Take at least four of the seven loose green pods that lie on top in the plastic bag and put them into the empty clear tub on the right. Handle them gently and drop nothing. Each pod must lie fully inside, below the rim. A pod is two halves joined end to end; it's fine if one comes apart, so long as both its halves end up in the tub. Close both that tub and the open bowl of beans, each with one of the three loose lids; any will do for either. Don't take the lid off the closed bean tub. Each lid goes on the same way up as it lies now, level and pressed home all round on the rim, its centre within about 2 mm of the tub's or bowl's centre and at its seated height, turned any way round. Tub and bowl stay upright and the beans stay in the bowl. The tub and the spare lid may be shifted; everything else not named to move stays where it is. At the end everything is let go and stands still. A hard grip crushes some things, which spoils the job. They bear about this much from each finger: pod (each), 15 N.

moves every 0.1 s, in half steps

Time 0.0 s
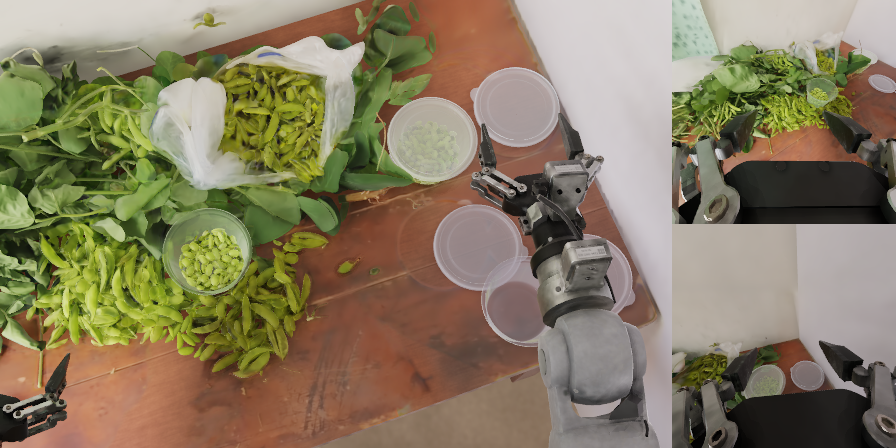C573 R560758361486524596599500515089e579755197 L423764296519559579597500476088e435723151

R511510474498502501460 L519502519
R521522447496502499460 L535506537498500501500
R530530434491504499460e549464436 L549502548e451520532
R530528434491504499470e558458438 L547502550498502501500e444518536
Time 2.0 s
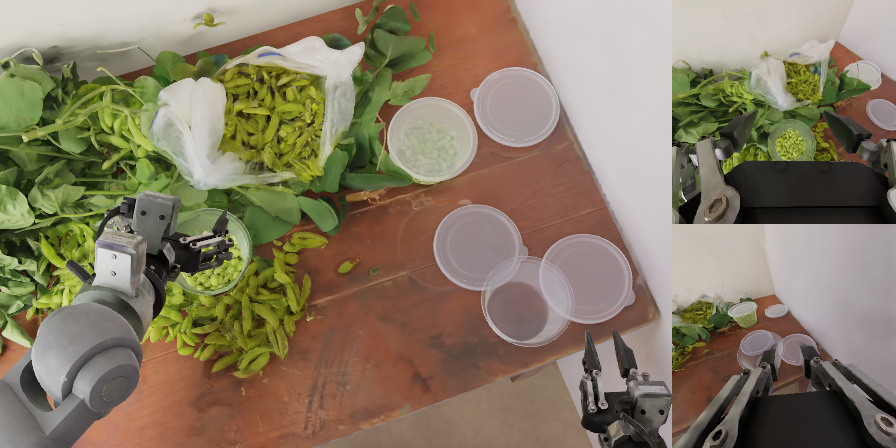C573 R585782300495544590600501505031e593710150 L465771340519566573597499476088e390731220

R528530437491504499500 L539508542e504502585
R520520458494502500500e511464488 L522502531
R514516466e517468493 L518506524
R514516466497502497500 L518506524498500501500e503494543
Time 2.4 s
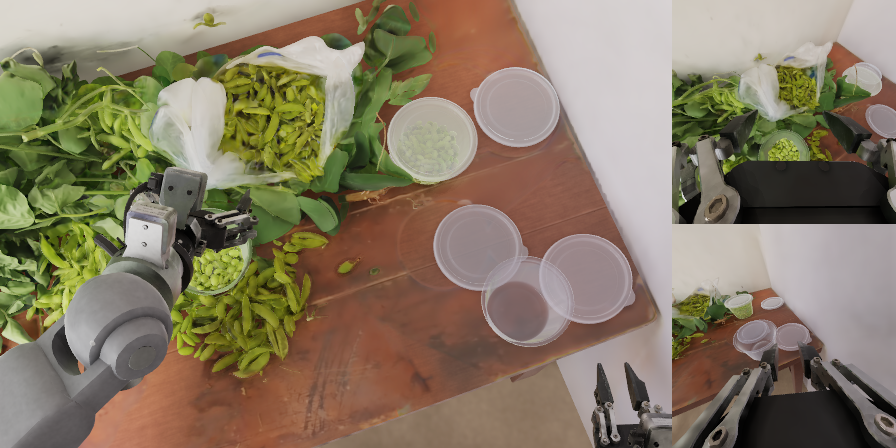C573 R589786292497547588600501503031e594703147 L471772346518567572597499476088e391732231

R516518465495502497500 L515504522e496486547
R512512473 L509502522
R512510477496502499500 L509504516
R509510481e512482498 L508504512e493482532
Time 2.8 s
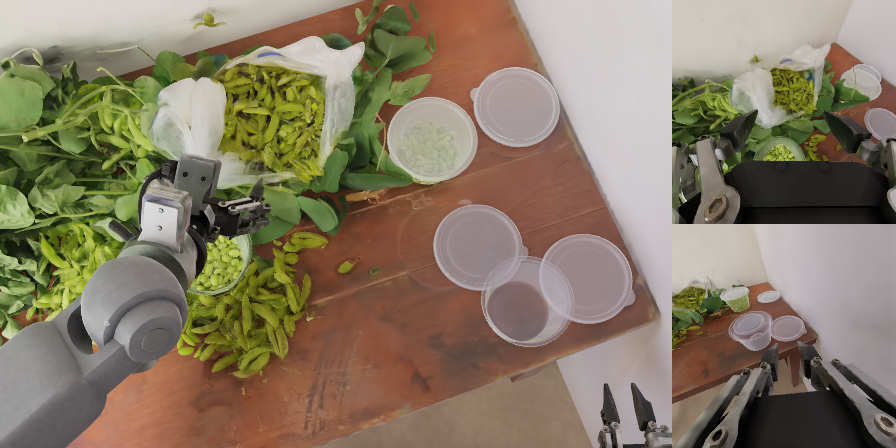C573 R591788287498549587600500502031e594700145 L474772350519567571597499476088e392731238

R508506485e515484500 L506502511e484470535
R502506487 L501502510
R504508486 L503502510498500501500
R504506486 L503504510e492480528
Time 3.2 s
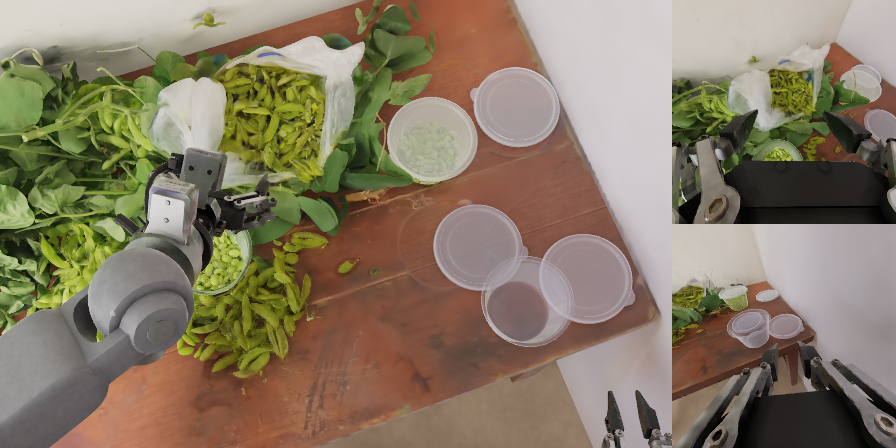C573 R592789285498549587600500502031e595698145 L476772352519568571597499476088e390728243

R504506486 L503502510e487470531
R503504491 L497502505
R503502497 L497500503
L496500501
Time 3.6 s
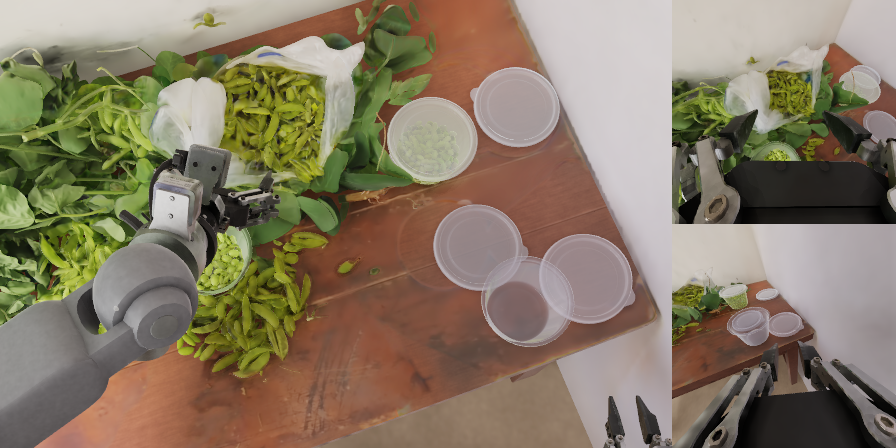C573 R592790283498549587600500502031e595697145 L476772352519568571597499475088e390725247

L494500502
L496502501
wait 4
L512520519489498504500
L527538538477498505500
L525528540482498504500e538500574
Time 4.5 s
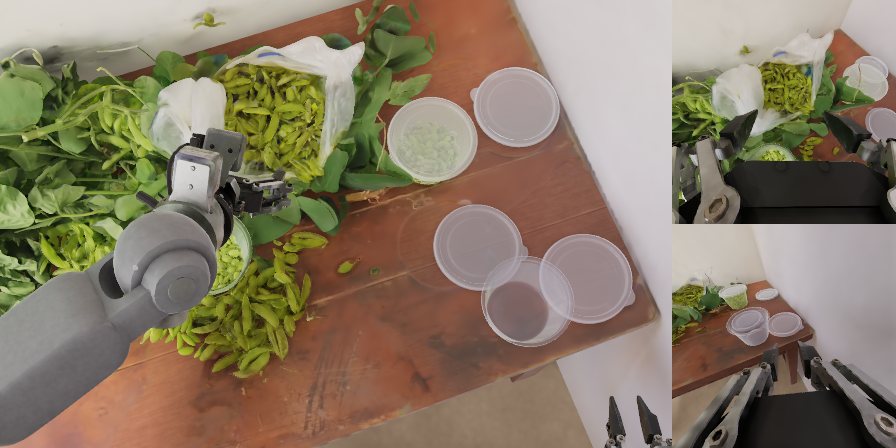C573 R592790283498549587600500502031e595697145 L480777356517575564597499476088e396727254

L516528543483496505500e533482578
L519534540480496509500
L521530540481496506500
L508518525490498503500e512464553
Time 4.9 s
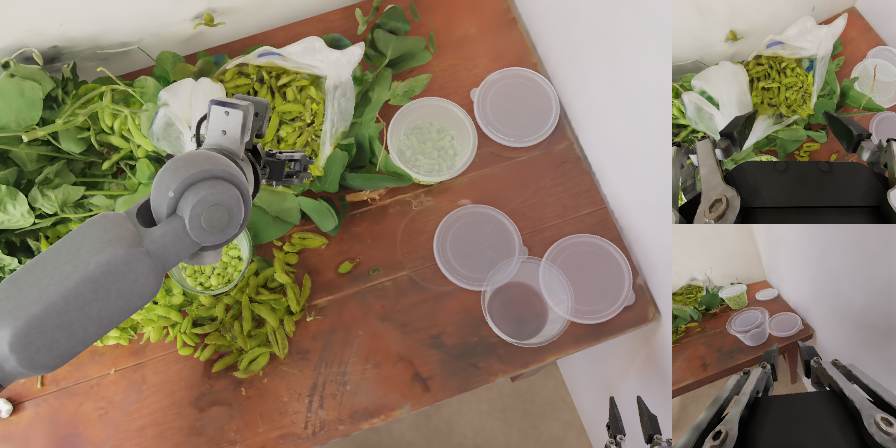C573 R592790283498549587600500502031e595697145 L484783363513584553598499479088e403724269

L503514522493498504500e509466541
L508518518489500504500
L510516520490500503500
L505514517492498502500
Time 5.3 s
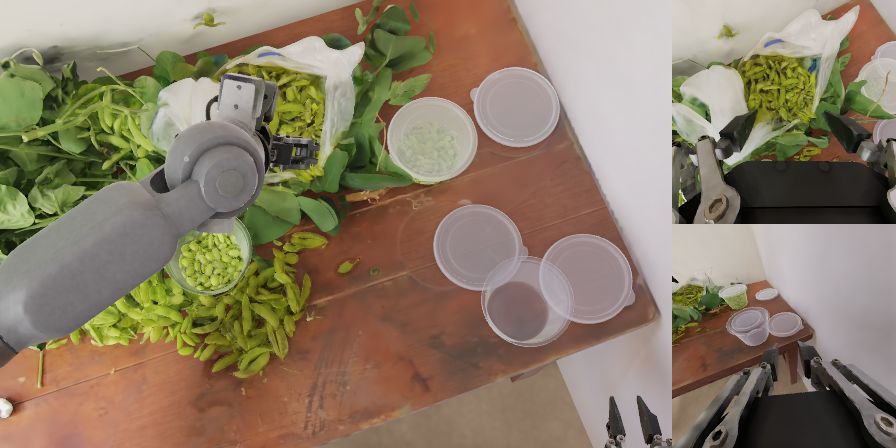C573 R592790283498549587600500502031e595697145 L486787366511587548598499480088e406719276

L506512511494498502500e507464536
L504508511497500503500e503456535
L501506510497500503500
L505508509494500502500
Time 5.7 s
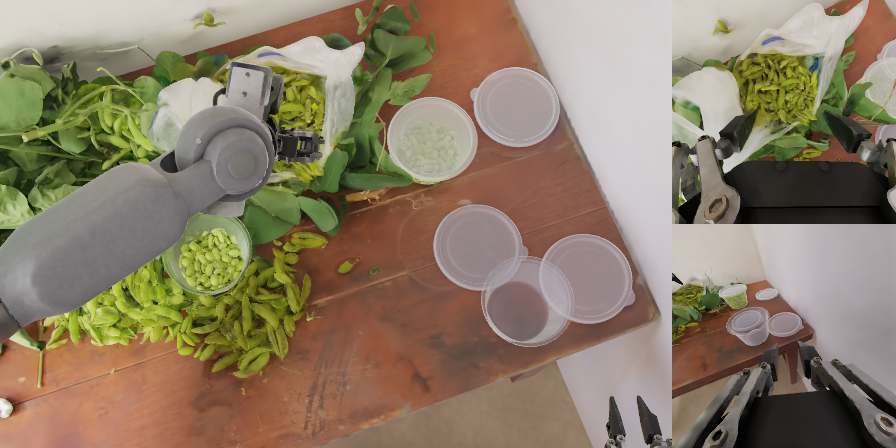C573 R592790283498549587600500502031e595697145 L487788368509589545598500481088e407713282

L507508508e508470527
L505506509496500501500e505460528
L500502506
hold
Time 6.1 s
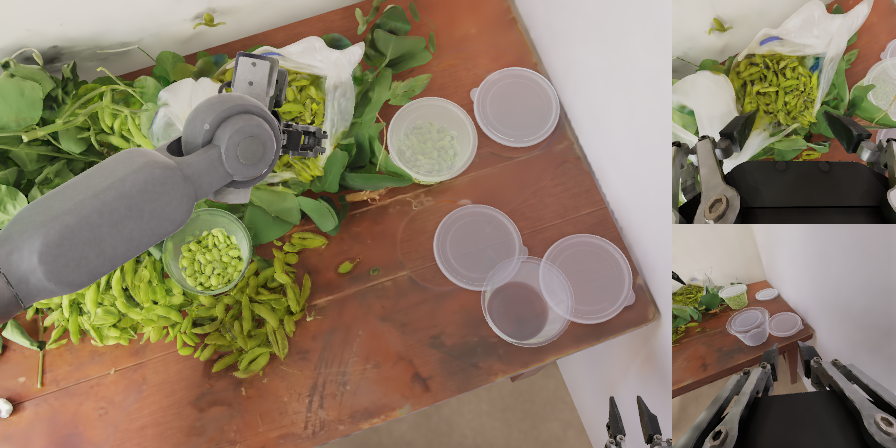C573 R592790283498549587600500502031e595697145 L487789370508590543598500481088e408709285

hold
hold
hold
hold
hold
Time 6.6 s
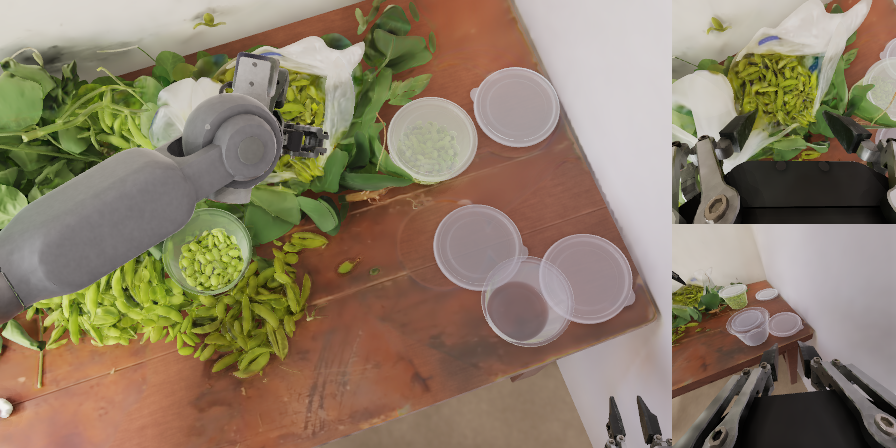C573 R592790283498549587600500502031e595697145 L488789370508590543598500480088e408709285

L498502515504516501460
L495506531508530500460
L482508537509534501460
L482508537509534501460e484442516
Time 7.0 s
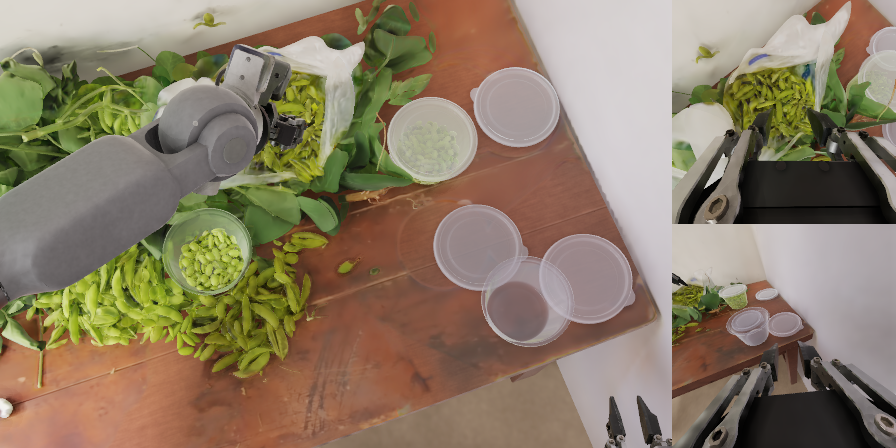C573 R592790283498549587600500502031e595697145 L489790375520587545591500459042e406705286

L484506536509534503471e490436520
L477506541510534505484
L482508537508532504495
L482508535507526502500
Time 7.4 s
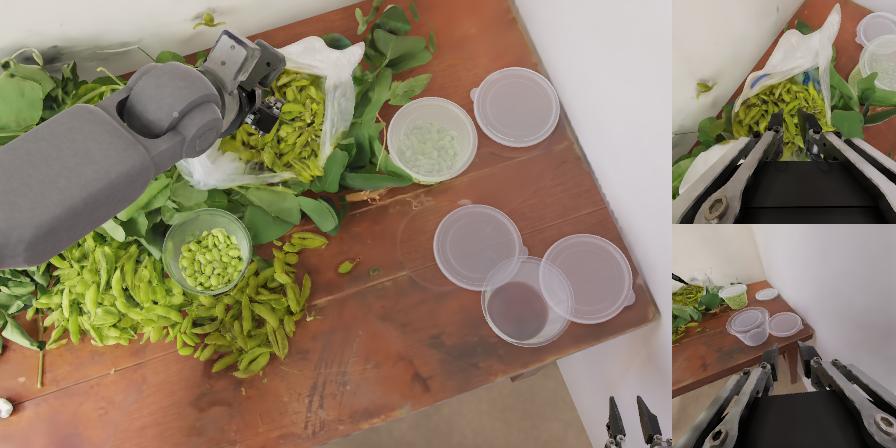C573 R592790283498549587600500502031e595697145 L487791382530585544578504438020e405695289

L488504527506522500500e510458520
L490506520505516503500e513458521
L489506518504512505500
L494506514503510501500
